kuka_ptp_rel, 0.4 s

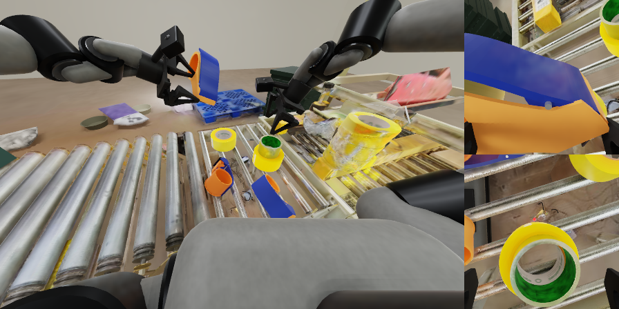R joints 14 136 73 -130 90 37 -55, 440 -71 202, 10 37 -92, 100 -1 10, 89. L joints -102 82 -89 -105 50 -17 -43, 470 170 294, 47 -74 -49, -81 -15 -56, 82. Torso joints 393. Base. Camera 60 61 417, 72 -2 -69, 0 -100 2

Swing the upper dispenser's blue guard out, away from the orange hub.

R: PTP_REL {A1 1.03, A2 -1.79, A3 -0.09, A4 4.17, A5 -3.39, A6 -9.83, A7 -4.43}
R: GRIP(90.0)
L: PTP_REL {A1 2.74, A2 0.99, A3 -1.89, A4 -1.58, A5 -3.82, A6 -10.08, A7 8.36}
L: GRIP(42.6)
